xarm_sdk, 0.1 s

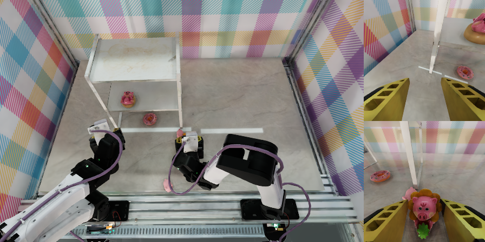R 277 -20 39, 95 7 -29, 9 -100 3, 57. L 257 287 132, 84 31 -45, 35 -94 0, 56. Camera -107 1 854, 50 1 -87, -1 -100 -1
right.set_servo_cartesian([276.6, -19.7, 38.8, 174.8, -72.8, 9.9])
right.set_gripper_position(522)
left.set_servo_cartesian([256.7, 287.3, 132.4, -179.9, -63.4, 20.4])
left.set_gripper_position(508)

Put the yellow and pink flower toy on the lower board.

right.set_servo_cartesian([245.1, -31.9, 56.2, 169.2, -71.8, 13.4])
right.set_gripper_position(247)
left.set_gripper_position(505)
